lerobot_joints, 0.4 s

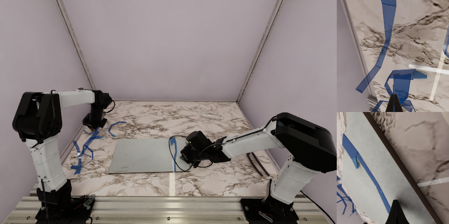R joints 56 99 42 5 0 96, 224 -72 22, 36 52 -78, -52 -58 -63, 0. L joints -8 113 86 -68 -24 -6, 353 421 76, -2 41 -91, -5 -91 -40, 1. Camera -160 7 647, 77 -1 -64, 0 -100 2
{"right_j1.pos": 56.5, "right_j2.pos": 99.0, "right_j3.pos": 42.4, "right_j4.pos": 5.3, "right_j5.pos": 0.2, "right_j6.pos": 96.2, "right_grip.pos": 0, "left_j1.pos": -8.5, "left_j2.pos": 113.2, "left_j3.pos": 85.7, "left_j4.pos": -68.1, "left_j5.pos": -23.7, "left_j6.pos": -6.1, "left_grip.pos": 1}

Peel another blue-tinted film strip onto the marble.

{"right_j1.pos": 56.4, "right_j2.pos": 100.8, "right_j3.pos": 41.7, "right_j4.pos": 2.1, "right_j5.pos": 0.2, "right_j6.pos": 96.4, "right_grip.pos": 0, "left_j1.pos": -8.5, "left_j2.pos": 113.2, "left_j3.pos": 85.7, "left_j4.pos": -68.1, "left_j5.pos": -23.7, "left_j6.pos": -6.0, "left_grip.pos": 27}
